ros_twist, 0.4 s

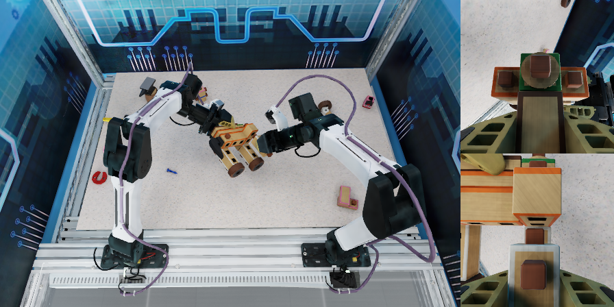R 301 -90 162, 17 70 -69, 49 -67 -56, 31. L 358 10 163, -26 -87 -42, 27 -49 83, 31. Camera -165 -2 933, 49 1 -87, -1 -100 -2

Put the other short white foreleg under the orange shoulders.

right_twist: {linear: {x: 0.012, y: 0.006, z: 0.002}, angular: {x: 0.00, y: 0.00, z: 0.00}}
right_gripper: {position: 0.018}
left_twist: {linear: {x: 0.000, y: 0.000, z: 0.000}, angular: {x: 0.00, y: 0.00, z: 0.00}}
left_gripper: {position: 0.018}
